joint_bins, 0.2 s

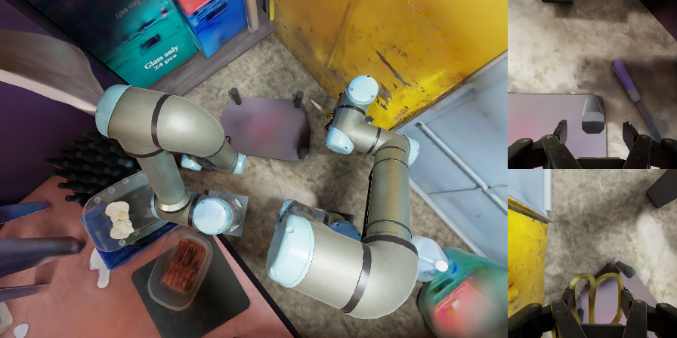R joints 78 -94 132 -128 -90 -64, 399 -158 401, 0 0 -100, -79 62 0, 60. L joints 86 -62 153 -182 -91 -7, 297 315 198, 0 -1 -100, -6 100 -1, 72. Camera 86 10 1391, 10 10 -99, 17 -98 -9

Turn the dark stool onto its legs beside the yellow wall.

122 123 128 133 128 127 147 128 128 128 128 128 128 210
